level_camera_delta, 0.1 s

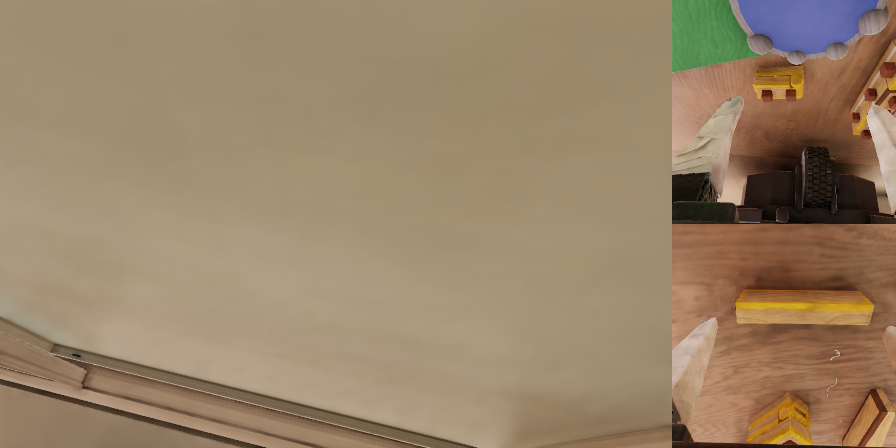R -159 888 459, 16 98 -6, -31 0 -95, 100. L 40 817 332, 5 94 34, -99 0 16, 71. Camera 952, 0 89 46, 100 0 0

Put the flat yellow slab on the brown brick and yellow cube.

R499502500500500501501 L500500500500500500501
